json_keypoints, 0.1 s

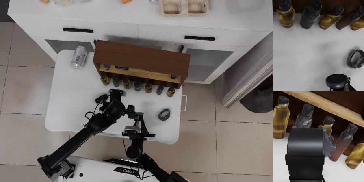R 311 -22 104, 98 6 -16, 11 -93 34, 21. L 350 64 207, 52 -26 -82, -2 -96 29, 79. Camera 171 -27 1394, 21 4 -98, 18 -98 0
{"right": {"points": [192.5, -29.5, 123.8, 308.3, -3.1, 97.1, 313.0, -41.6, 111.0]}, "left": {"points": [287.7, 94.8, 305.3, 348.5, 16.2, 221.7, 350.7, 111.3, 192.9]}}

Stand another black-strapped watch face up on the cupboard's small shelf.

{"right": {"points": [190.6, -23.0, 120.4, 309.8, -9.5, 109.7, 310.9, -27.8, 117.6]}, "left": {"points": [284.1, 86.4, 315.3, 324.8, 2.5, 225.0, 323.9, 95.5, 192.1]}}
